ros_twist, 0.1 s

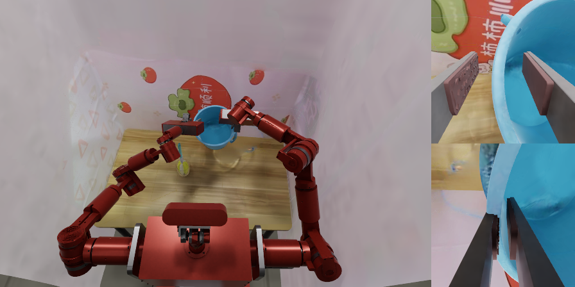R 579 -137 322, 36 8 -93, -1 100 9, 6. L 596 46 338, 76 -32 -57, -22 -95 23, 40. Camera -159 -37 1264, 56 -1 -83, 1 -100 2

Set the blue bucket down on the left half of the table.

right_twist: {linear: {x: 0.000, y: 0.000, z: 0.000}, angular: {x: 0.00, y: 0.00, z: 0.00}}
right_gripper: {position: 0.000}
left_twist: {linear: {x: 0.008, y: -0.001, z: -0.012}, angular: {x: 0.00, y: 0.00, z: 0.00}}
left_gripper: {position: 0.038}
